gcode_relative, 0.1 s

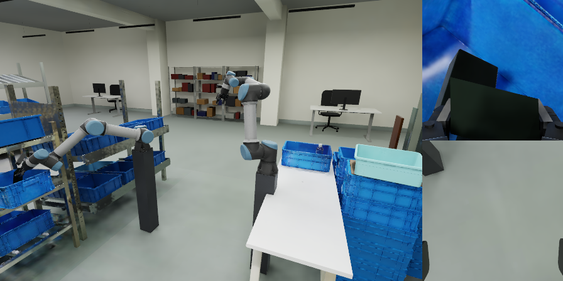R 378 -48 582, 1 37 -93, 96 -26 -10, 85. L -799 1073 148, -23 80 -56, 72 52 45, 45. Camera -1595 -878 863, 87 41 -29, 42 -91 0

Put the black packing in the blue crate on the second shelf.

T1 G91 G1 X0.0 Y0.0 Z0.0 A0.0 B0.0 C0.0 S84.9
T2 G91 G1 X-0.1 Y2.5 Z-2.9 A-0.1 B0.1 C0.1 S5.3
